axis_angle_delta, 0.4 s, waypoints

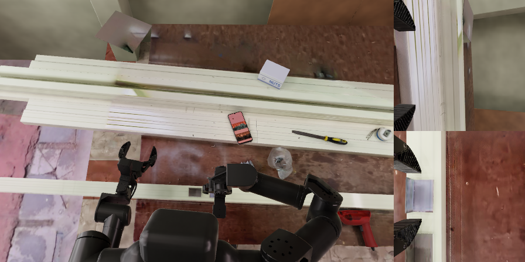R 271 -121 71, 0 0 -100, 3 100 0, 69. L 472 210 130, 95 -19 -26, -19 -98 1, 105. Camera 68 -34 1298, 37 0 -93, 1 -100 0

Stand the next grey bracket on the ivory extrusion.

right position: 4.5 -4.6 2.0; rotation: -0.08 -0.13 -0.99 23.9; gripper: 7.0
